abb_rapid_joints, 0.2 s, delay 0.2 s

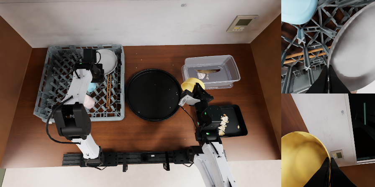R joints -2 45 20 19 0 -73, 323 -256 257, 100 -2 -10, 9 -29 95, 4. L joints 1 112 92 -47 1 -90, 462 246 130, 37 -3 -93, 93 -1 37, 3. Camera 34 29 919, 36 -1 -93, -3 -100 0
T_ROB_R: MoveAbsJ [-1.7,44.5,19.7,19.3,-0.3,-73.0], vmax, fine, tool0;
T_ROB_R: g_MoveTo 4.1;
T_ROB_L: MoveAbsJ [1.0,112.1,91.6,-47.5,1.3,-89.6], vmax, fine, tool0;
T_ROB_L: g_MoveTo 3.5;

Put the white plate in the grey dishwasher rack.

T_ROB_R: MoveAbsJ [17.3,63.5,41.5,1.2,-7.0,-45.9], vmax, fine, tool0;
T_ROB_R: g_MoveTo 0.0;
T_ROB_L: MoveAbsJ [1.4,111.5,90.5,-47.1,0.0,-90.4], vmax, fine, tool0;
T_ROB_L: g_MoveTo 0.0;
